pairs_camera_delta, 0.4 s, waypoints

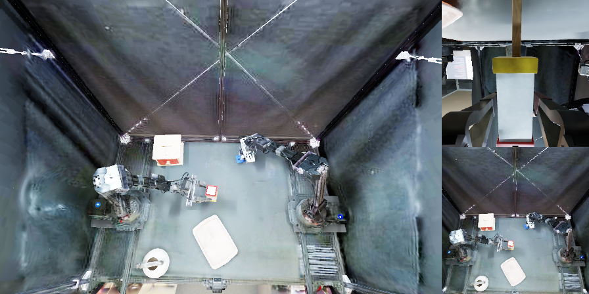R 119 59 1206, -23 49 84, -20 -87 45, 15. L -52 231 1013, 98 19 4, 15 -89 44, 43. Camera 1144, 2 -44 -90

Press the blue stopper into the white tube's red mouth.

R: position x=-4 y=-17 z=-50 rotation rx=+0.6 ry=-2.6 rz=-3.7 grip=-15 | L: position x=+3 y=-10 z=-21 rotation rx=+0.8 ry=-0.2 rz=+0.4 grip=-43
